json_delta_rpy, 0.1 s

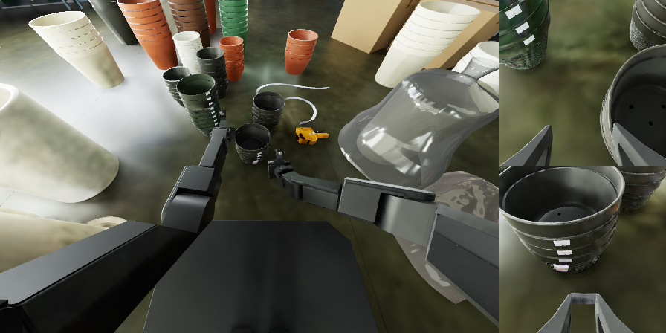R 587 -77 178, 81 28 -52, 31 -95 -3, 20. L 731 150 227, 73 2 -69, 3 -100 0, 50. Base. Camera 218 24 768, 50 1 -86, 1 -100 -1

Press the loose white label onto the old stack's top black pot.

{"right": {"position": {"x": 3.4, "y": 1.6, "z": -0.1}, "rotation": {"roll": -0.2, "pitch": -0.8, "yaw": -0.1}, "grip": 0.15}, "left": {"position": {"x": 1.8, "y": 0.9, "z": -1.8}, "rotation": {"roll": 0.2, "pitch": 0.0, "yaw": 0.1}}}
